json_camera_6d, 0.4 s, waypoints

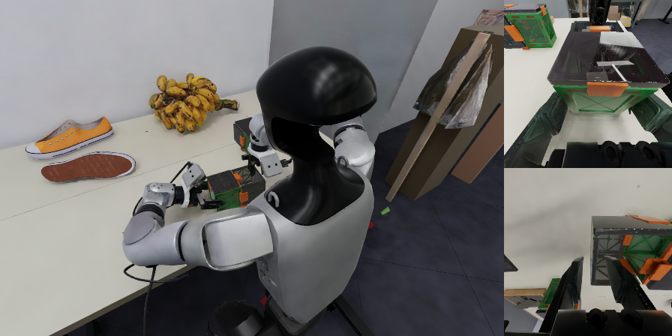R 17 17 738, -3 70 71, -90 29 -33, 31. L -101 77 713, 81 4 59, 46 58 -67, 73. Camera 572, 0 -75 -66
{"right": {"position": [0.017, 0.017, 0.738], "rotation": [0.437, 0.653, -0.619, -0.899, 0.291, -0.327], "gripper": 0.031}, "left": {"position": [-0.101, 0.077, 0.713], "rotation": [0.369, -0.812, -0.453, 0.456, 0.583, -0.673], "gripper": 0.073}}

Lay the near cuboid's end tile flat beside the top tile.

{"right": {"position": [0.016, 0.017, 0.738], "rotation": [0.439, 0.657, -0.613, -0.898, 0.295, -0.327], "gripper": 0.000}, "left": {"position": [-0.101, 0.077, 0.713], "rotation": [0.369, -0.812, -0.453, 0.456, 0.583, -0.673], "gripper": 0.060}}
